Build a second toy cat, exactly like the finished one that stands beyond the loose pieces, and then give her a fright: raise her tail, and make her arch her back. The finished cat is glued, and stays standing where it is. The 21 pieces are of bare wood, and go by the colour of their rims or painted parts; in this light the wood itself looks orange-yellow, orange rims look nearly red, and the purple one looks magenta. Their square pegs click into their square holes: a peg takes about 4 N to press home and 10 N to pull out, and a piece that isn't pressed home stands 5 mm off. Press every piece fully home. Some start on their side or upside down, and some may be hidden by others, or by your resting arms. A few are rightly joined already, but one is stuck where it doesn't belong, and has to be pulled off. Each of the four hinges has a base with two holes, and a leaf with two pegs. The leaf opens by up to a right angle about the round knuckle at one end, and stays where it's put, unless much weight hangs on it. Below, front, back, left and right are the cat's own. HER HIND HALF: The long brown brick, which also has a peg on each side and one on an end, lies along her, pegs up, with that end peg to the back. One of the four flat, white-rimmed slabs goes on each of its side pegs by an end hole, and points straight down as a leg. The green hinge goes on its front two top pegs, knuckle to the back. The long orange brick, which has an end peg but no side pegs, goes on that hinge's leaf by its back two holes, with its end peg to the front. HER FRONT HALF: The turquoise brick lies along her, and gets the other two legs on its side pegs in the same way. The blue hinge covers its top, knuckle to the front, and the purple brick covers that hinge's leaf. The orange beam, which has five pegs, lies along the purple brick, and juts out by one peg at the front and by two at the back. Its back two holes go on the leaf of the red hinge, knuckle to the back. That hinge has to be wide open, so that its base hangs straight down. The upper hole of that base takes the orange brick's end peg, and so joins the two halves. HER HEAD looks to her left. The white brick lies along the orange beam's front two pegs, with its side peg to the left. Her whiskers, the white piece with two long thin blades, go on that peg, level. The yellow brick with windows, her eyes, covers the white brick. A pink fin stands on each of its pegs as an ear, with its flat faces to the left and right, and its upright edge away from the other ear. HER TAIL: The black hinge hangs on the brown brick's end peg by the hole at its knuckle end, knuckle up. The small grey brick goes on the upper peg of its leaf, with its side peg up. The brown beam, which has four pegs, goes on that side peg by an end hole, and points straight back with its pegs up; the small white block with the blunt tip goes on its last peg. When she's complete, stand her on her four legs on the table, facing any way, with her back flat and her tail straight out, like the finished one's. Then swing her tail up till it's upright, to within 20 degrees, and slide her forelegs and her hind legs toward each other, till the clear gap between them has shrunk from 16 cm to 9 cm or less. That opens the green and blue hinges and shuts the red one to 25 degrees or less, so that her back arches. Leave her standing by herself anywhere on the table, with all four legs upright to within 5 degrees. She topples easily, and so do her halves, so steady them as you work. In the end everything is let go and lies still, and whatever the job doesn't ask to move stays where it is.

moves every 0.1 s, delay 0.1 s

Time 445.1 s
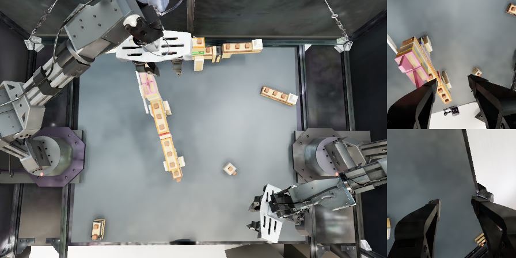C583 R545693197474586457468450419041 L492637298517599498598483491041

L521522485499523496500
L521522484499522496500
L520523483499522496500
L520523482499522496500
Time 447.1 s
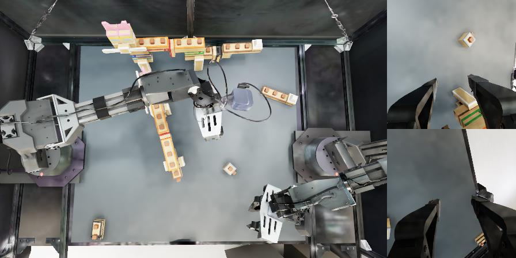C583 R545693197474586457468450419041 L520672266535588469505466406041

L513524474502519488500
L513524473502518488500
L512524473502518488500
L511525473503518488500
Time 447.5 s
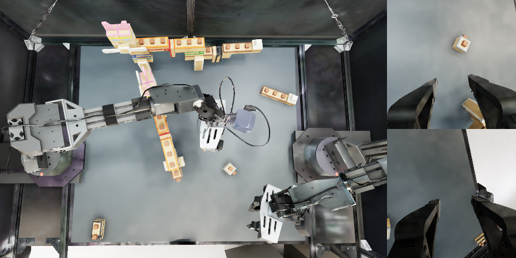C583 R545693197474586457468450419041 L524681257540584463474472408041

L510526474504517488500
L509527475504516488500
L508526475504516488500
L506525476505515489500
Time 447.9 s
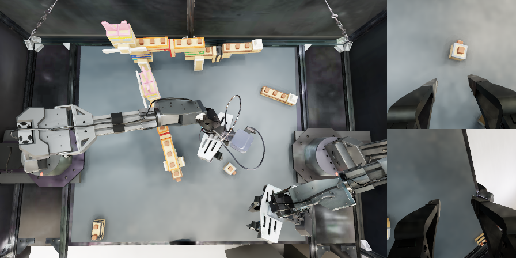C583 R545693197474586457468450419041 L527691250544580460450484415041

L505523479504512490500
L503516484502508493500
L502513487502505495500
L502512489502504496500
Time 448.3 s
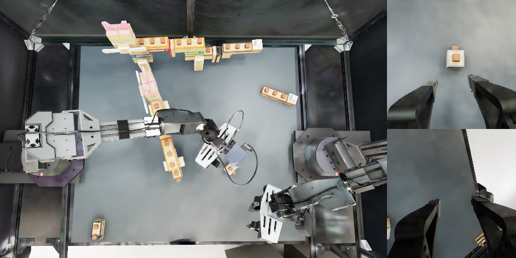C583 R545693197474586457468450419041 L528698245547578458437496422041

L502512489501505497500
L501510490500504498500
L501507492
L502505493500501498500
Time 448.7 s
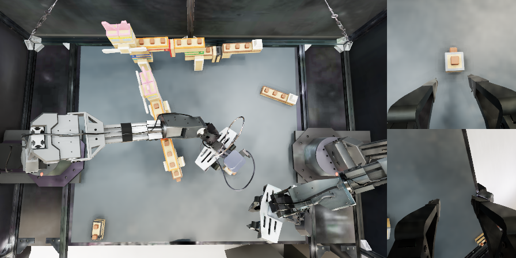C583 R545693197474586457468450419041 L529702243547578458433500426041

L502507492
L501507491500501499500
L501507491
L500505492
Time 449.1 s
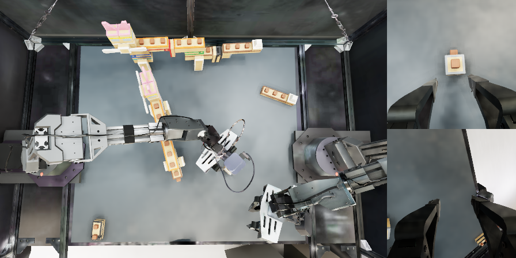C583 R545693197474586457468450419041 L530705241548577458432503427041

L500502495
L500499496
L500498496
L500498497
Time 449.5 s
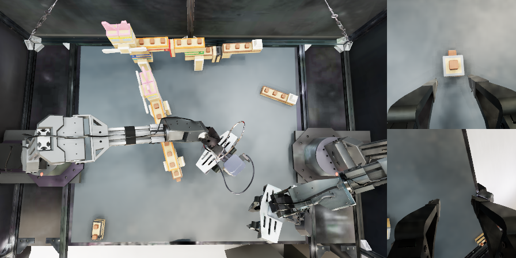C583 R545693197474586457468450419041 L530706241547578458432502427041

L500498497
L499499497
L499499498
L499499498
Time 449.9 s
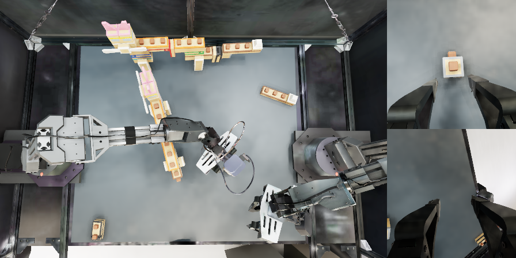C583 R545693197474586457468450419041 L530706240548577458432502427041

hold
hold
L500498500
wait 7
L502501499500501499507
L504503497500501499507
L505506495
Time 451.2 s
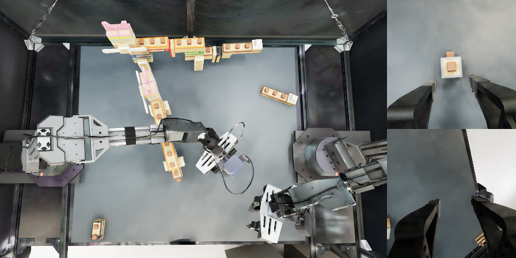C583 R545693197474586457468450419041 L530706240548577457432502427046

L507509493500501499500
L508511493
L508512495
L508511496
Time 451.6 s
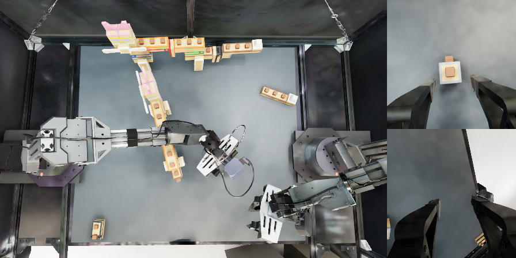C583 R545693197474586457468450419041 L531708238548577457431503428048

L506509497
L506509498
L507509497
L507510497
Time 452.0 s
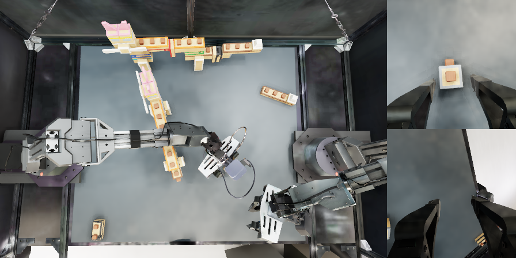C583 R545693197474586457468450419041 L532710237548576457431503428048

L505507497
L504505498
L504504500
L504504500
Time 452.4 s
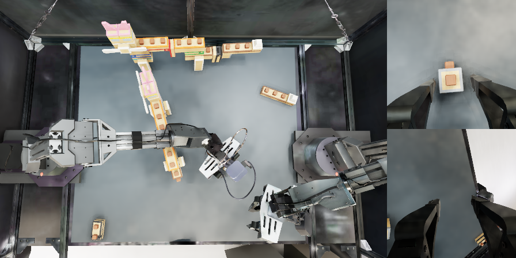C583 R545693197474586457468450419041 L533711236548576457431503428048

L503505500
L503504500
L502503500
L501501500
L501501499
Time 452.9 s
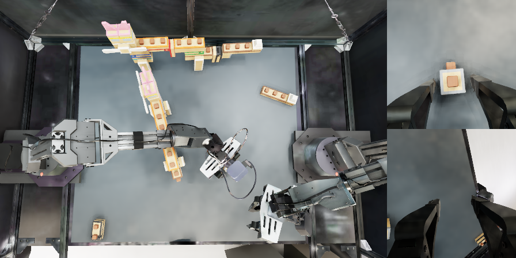C583 R545693197474586457468450419041 L533712236548576457431503428048

hold
hold
hold
hold
L500500500500500500460
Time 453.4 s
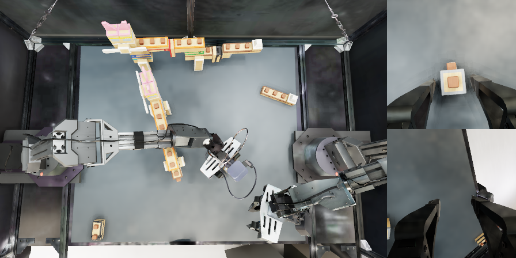C583 R545693197474586457468450419041 L534712236548576457431503428048

L499500500500500500460
L500500500500500500465
L500500500500500500470
L500500500500500500470
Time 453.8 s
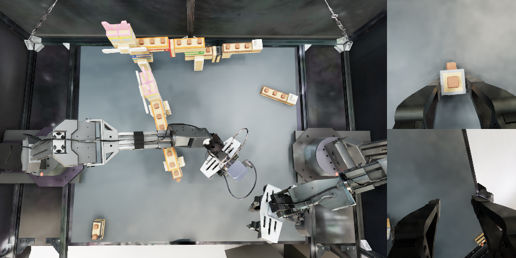C583 R545693197474586457468450419041 L534712236548576457431503428031

L500500500500500500470
L496490496500501500490
L492481492
L485473485500503500490
L481465481500505499490
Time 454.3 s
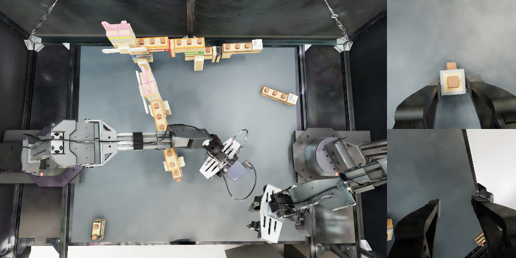C583 R545693197474586457468450419041 L533711235547577457431502428031

L474465478500506499490
L469467475500506500490
L466471475500506500490
L465476476501506500490
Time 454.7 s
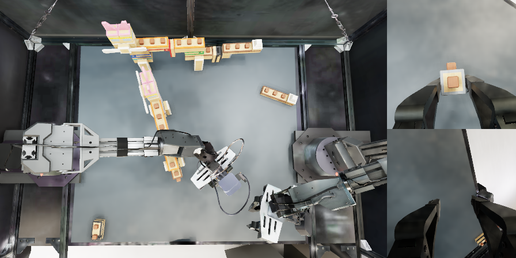C583 R545693197474586457468450419041 L525699227545576453426502433031

L468481480501505500490
L467484480500505500490
L465485480500505500490
L464486480500506500490
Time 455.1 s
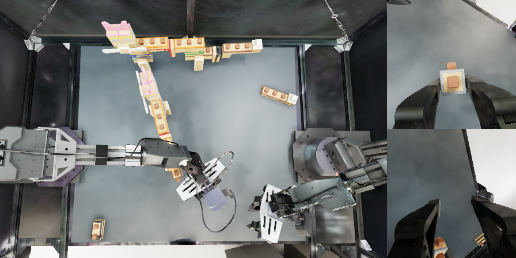C583 R545693197474586457468450419041 L514693219541577451422502438031

L463488478500507500490
L462490478500507500490
L461492478500507500490
L473495486500505500490
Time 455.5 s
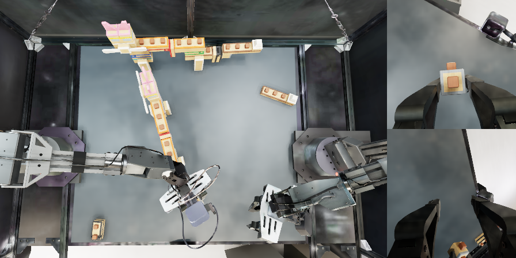C583 R545693197474586457468450419041 L502689211538576447417502444031

L473497486500505500490
L468499485500506501490
L463498480500507501490
L472499484500506501490
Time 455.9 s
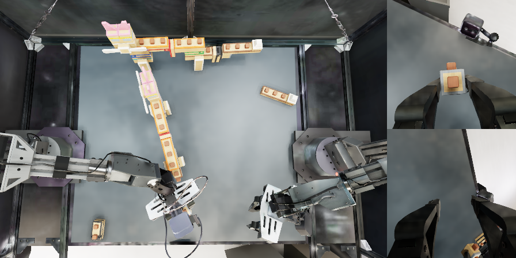C583 R545693197474586457468450419041 L493686205534576445414503450031

L471501485501506500490
L467503485501507501490
L462503481500508501490
L471504485500507501490
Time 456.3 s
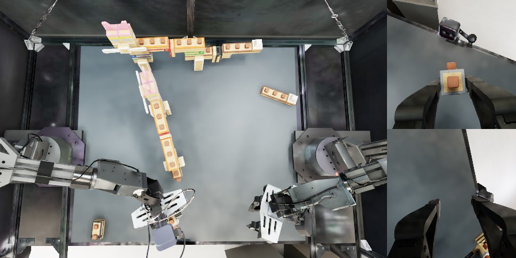C583 R545693197474586457468450419041 L483685199530576442410503457031

L470504487500507501490
L467505487501507501490
L461506484501508501490
L469506487501507501490
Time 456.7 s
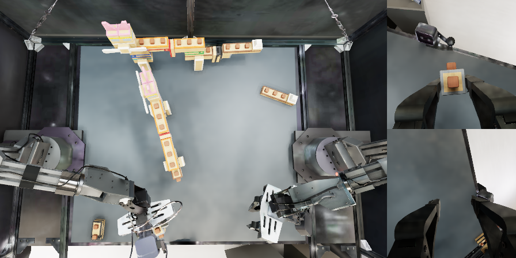C583 R545693197474586457468450419041 L473685194526576440407503465031

L469507489500507502490
L465508490500507502490
L459509488501509502490
L468508490501507501490
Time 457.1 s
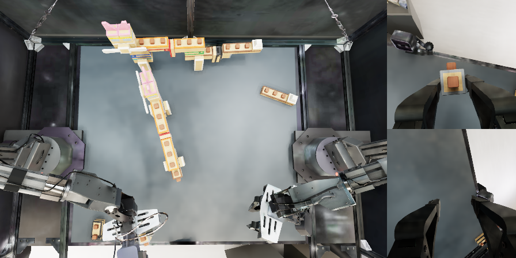C583 R545693197474586457468450419041 L462685189520576438404503473031

L468509493501507501490
L464510495501507502490
L458511492501509502490
L455512492501511502490
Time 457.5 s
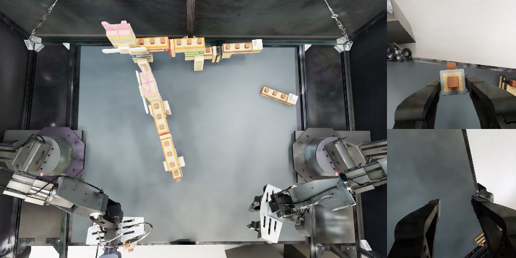C583 R545693197474586457468450419041 L451686185515576436402504482031

L454514494501510502490
L459514497501509502490
L460515498501509502490
L461518500502508502490
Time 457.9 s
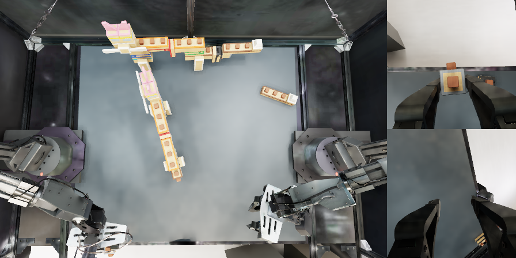C583 R545693197474586457468450419041 L439687182508575435400504493031

L468517501502507502490
L473517502502506502490
L477517504502504503490
L479518504502503503490
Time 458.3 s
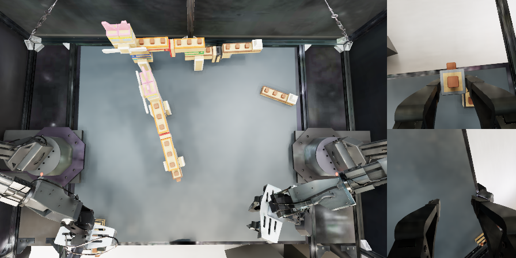C583 R545693197474586457468450419041 L428690182502576434400505503031

L482515504501503502490
L485516504502503502490
L488515505502502503490
L489515505502502503490
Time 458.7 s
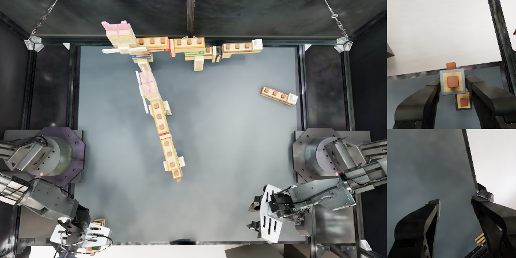C583 R545693197474586457468450419041 L424693182500575434400505506031

L489516505502502503490
L488517505503502503490
L489516505503501503490
L490514505503501503490
